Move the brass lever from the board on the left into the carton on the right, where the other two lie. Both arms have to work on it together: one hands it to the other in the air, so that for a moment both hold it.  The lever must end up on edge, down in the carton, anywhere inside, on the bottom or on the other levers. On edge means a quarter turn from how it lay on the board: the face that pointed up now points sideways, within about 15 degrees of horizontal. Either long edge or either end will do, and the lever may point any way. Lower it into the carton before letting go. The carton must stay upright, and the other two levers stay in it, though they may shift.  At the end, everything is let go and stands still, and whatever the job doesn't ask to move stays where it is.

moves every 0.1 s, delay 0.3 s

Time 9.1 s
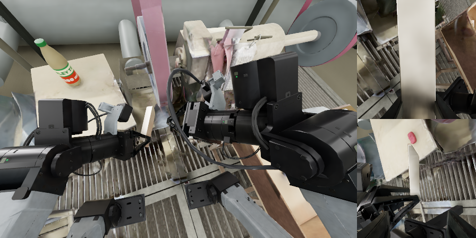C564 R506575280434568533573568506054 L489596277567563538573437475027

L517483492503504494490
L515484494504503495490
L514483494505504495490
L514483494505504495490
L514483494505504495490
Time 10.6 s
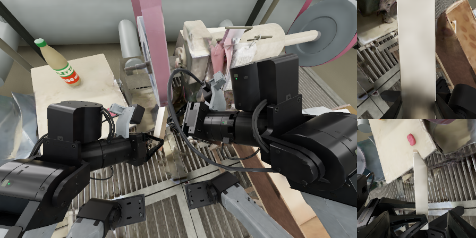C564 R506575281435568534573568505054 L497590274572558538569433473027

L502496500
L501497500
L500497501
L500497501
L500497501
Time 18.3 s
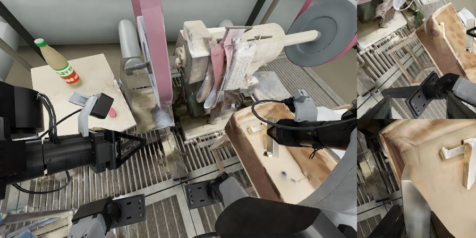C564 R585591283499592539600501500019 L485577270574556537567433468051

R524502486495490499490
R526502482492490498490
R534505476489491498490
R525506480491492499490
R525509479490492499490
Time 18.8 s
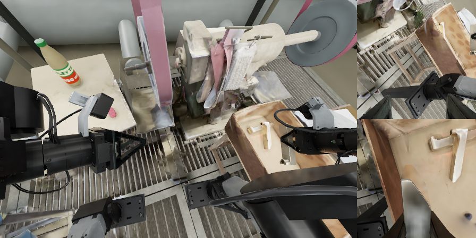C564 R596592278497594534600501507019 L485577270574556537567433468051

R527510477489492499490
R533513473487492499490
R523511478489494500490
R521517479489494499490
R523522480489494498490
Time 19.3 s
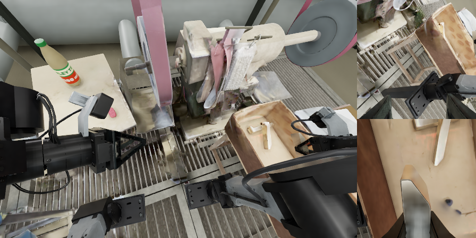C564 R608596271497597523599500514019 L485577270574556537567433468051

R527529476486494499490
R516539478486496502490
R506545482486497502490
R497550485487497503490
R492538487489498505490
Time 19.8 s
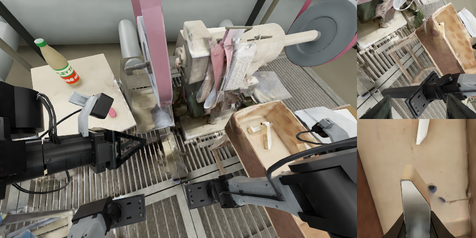C564 R620604266502599513598496520019 L485577270574556537567433468051

R490539489491498506490
R491542492493498505490
R490546493494498506490
R487539493494498507490
R488533493494498506490
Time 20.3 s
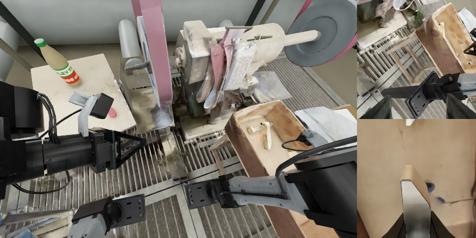C564 R622620264505600506598494520019 L485577270574556537567433468051

R490529494495498505490
R489529494495499505490
R487527493495499506490
R487523493495499506490
R488520494495498506490
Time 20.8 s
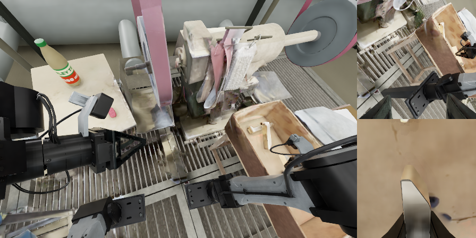C564 R622631264504600506598495520019 L485577270574556537567433468051

R489519494495499505490
R488519493495499505490
R488519493495499506490
R488519493495499506490
R488516493495499505490
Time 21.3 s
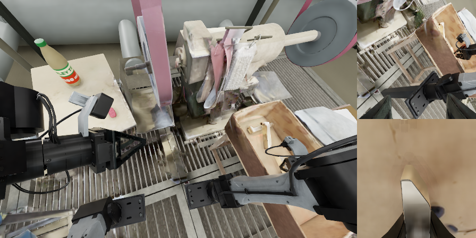C564 R621635264504600506598495520019 L485577270574556537567433468051

R488513493495499505490
R488511493495499505490
R489510494495499505490
R489510494495499505490
R489510494495498505490
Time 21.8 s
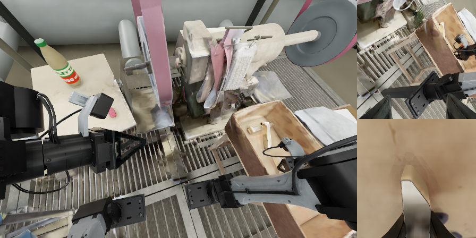C564 R621637264503600506598496520019 L485577270574556537567433468051

R490508494496499505490
R493505495497499503490
R496502497
R497501499
hold
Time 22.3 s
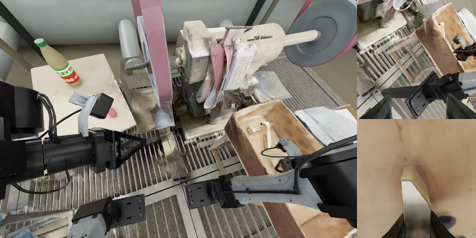C564 R620639262500600502598499521019 L485577270574556537567433468051

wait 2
R500503500
R500506500
R500507500
R500508500
R502508501
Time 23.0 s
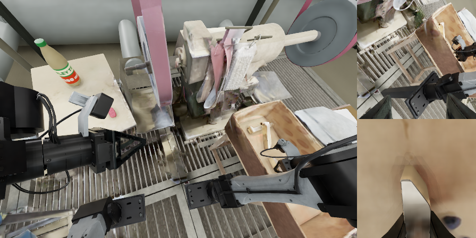C564 R618640262498600501598501522019 L485577270574556537567433468051

R503508501
R502509500
R500500500
hold
hold
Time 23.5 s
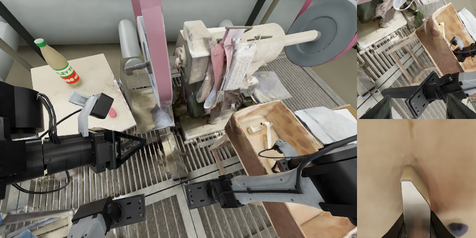C564 R618641262498600501597502523019 L485577270574556537567433468051

hold
R501500500500500500534
R501500500500500500534
R501500500500500500525
hold
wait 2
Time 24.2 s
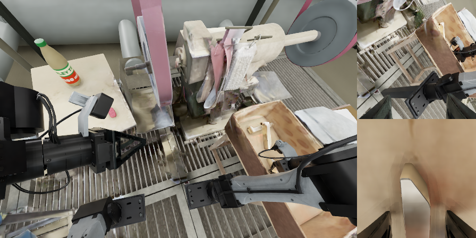C564 R618641262498600500597501523052 L485577270574556537567433468051

hold
R501483501
R501465501
R506443502501500497500
R514427505503500493500
R515420505503500491500
R513422504503500492500
R510431504502500494500
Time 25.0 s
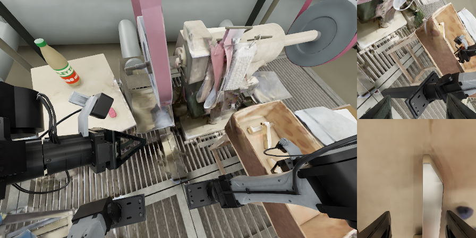C564 R616629261493600498597508523052 L485577270574556537567433468051

R510438503502500494500
R508460503502500494500
R507479503502500495500
R503491501
R502492501
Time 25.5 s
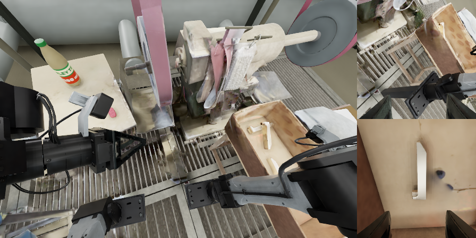C564 R619603262497600500597503523052 L485577270574556537567433468051

R503491501
R503491501
R502493501
R501496501
R500497501
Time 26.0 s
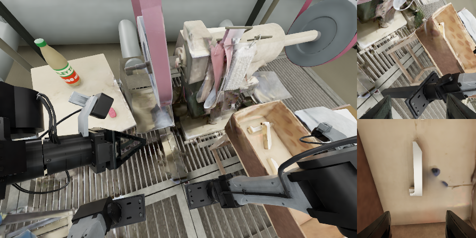C564 R619602262498600500597502523052 L485577270574556537567433468051

R500497501
R499497500
R499498500
hold
hold
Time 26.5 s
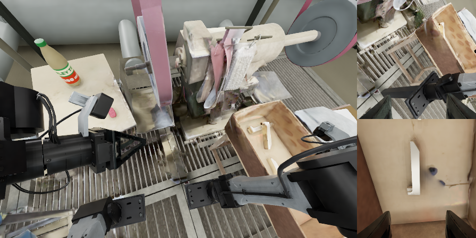C564 R619601262499600500597501523052 L485577270574556537567433468051

hold
hold
hold
hold
hold
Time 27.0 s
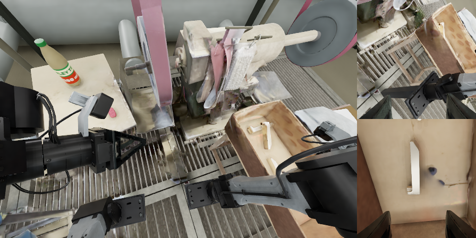C564 R619600262499600501597500523052 L485577270574556537567433468051

hold
hold
hold
hold
hold
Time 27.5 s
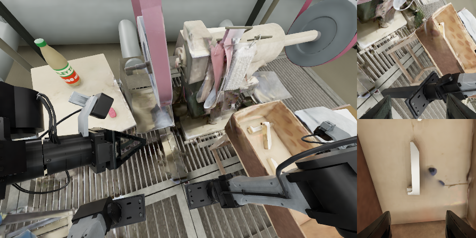C564 R619600262499600501597500523052 L485577270574556537567433468051

hold
hold
hold
hold
hold
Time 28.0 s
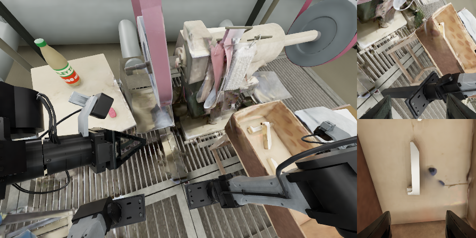C564 R619600262499600501597500523052 L485577270574556537567433468051

done
